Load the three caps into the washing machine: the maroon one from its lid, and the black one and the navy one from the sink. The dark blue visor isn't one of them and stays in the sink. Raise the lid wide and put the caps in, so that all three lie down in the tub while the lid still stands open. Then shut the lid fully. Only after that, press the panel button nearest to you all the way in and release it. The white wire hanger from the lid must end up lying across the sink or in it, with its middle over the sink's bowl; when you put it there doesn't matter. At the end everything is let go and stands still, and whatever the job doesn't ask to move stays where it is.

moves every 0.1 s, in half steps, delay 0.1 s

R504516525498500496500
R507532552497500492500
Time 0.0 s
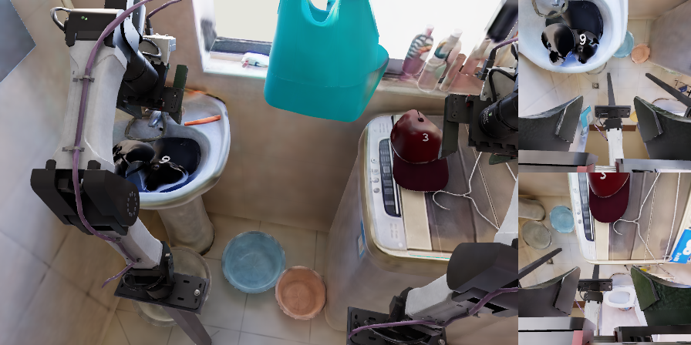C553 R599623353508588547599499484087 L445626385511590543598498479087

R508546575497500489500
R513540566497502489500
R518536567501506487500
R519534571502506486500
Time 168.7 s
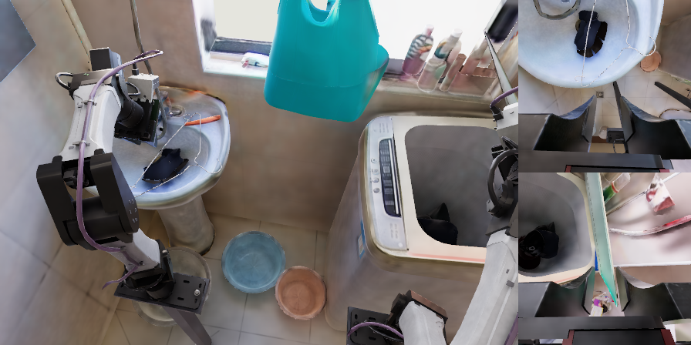C553 R621618337563540566565426482036 L429655393511587548598499480040

R468536490480520474500
R470534492483518477500
R471538490485522478500
R473542489485526478500
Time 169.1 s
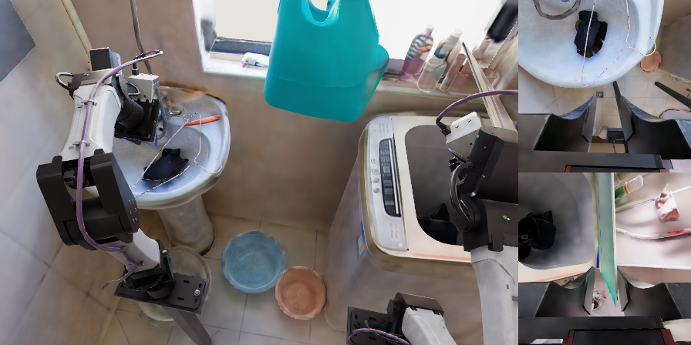C553 R614626338568540562557418491036 L429655393511587548598499480040

R471544490485524481500
R473554491481524480500
R473564489478526480500
R481554485479522481500
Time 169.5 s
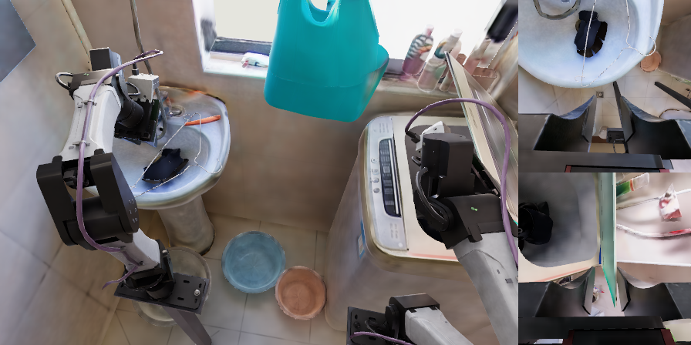C553 R606634341573539555550414494036 L429655393511587548598499480040

R481556485479524481500
R481560485479528481500
R484548485481524483500
R487552485481524483500
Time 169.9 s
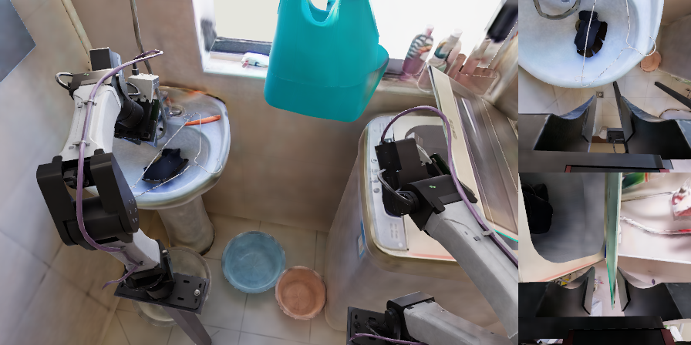C553 R601646343580542544546411501036 L429655393511587548598499480040

R488550484484526482500
R487552488483528480500
R485556492482528478500
R491546492486526479500
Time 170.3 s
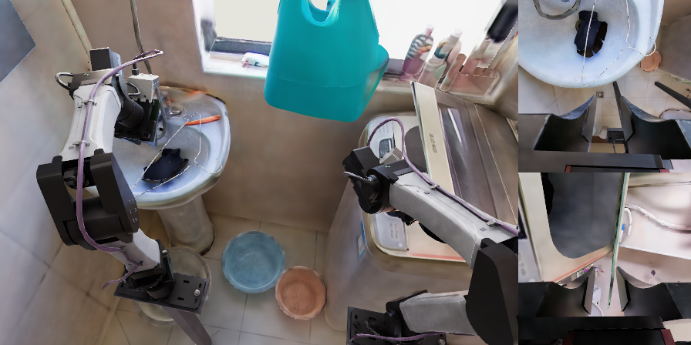C553 R598660343586543528543410505036 L429655393511587548598499480040

R494536495491524481500
R498526493493520481500
R500522494491516481500
R500516492491510483500
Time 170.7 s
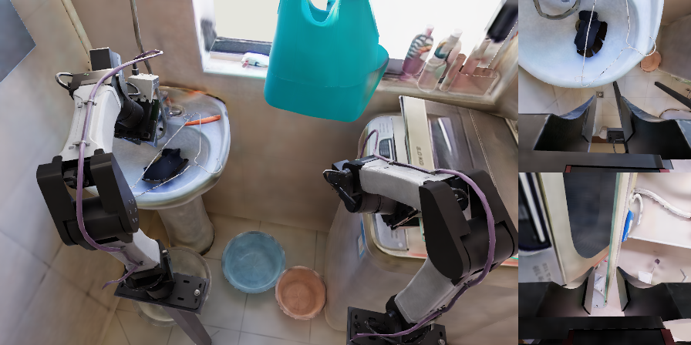C553 R596671343590540516540409501036 L429655393511587548598499480040

R498512493489504485500
R491508495489500488500
R487510496487498488500
R483508498487496488500
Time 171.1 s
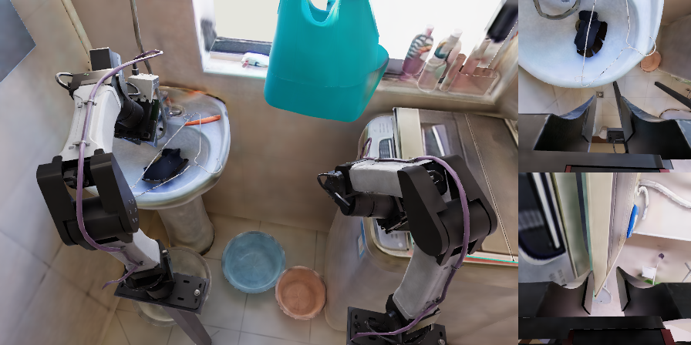C553 R595676343591538513539408499036 L429655393511587548598499480040

R482506500485496489500
R479498500487496491500
R473490500487496491500
R467484497485496489500
